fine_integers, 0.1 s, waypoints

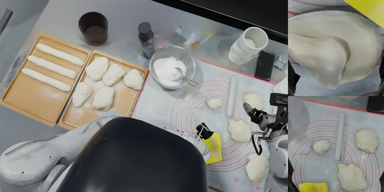R 455 -348 291, 78 21 -59, 25 -97 -2, 120. L 238 -188 3, 6 -3 -100, -54 -84 0, 111. Camera 160 -5 1024, 23 9 -97, 36 -93 0
45528,-34781,29132,-26710,-3308,-13483,12020,23843,-18766,347,30003,-8742,967,11060

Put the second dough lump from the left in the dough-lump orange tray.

45528,-34782,29132,-26710,-3308,-13483,12020,23997,-18582,241,30021,-8873,1126,9585
